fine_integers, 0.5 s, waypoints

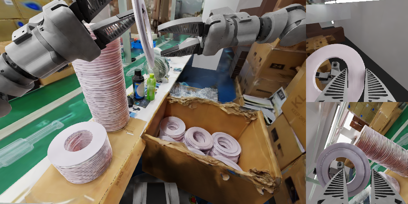R 286 -7 471, 4 99 -15, 47 -15 -87, 75. L 214 69 566, 42 -80 44, -51 19 84, 50. Base. Camera -113 25 543, 81 -1 -59, 0 -100 2
28628,-680,47062,-16896,-3961,-4004,7491,21357,6909,56601,11463,627,7630,4979,0,0,0

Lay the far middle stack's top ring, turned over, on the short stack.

38027,-4152,32481,-19411,-2530,-5190,7610,21354,6921,56596,11464,628,7629,4022,-2,0,-3
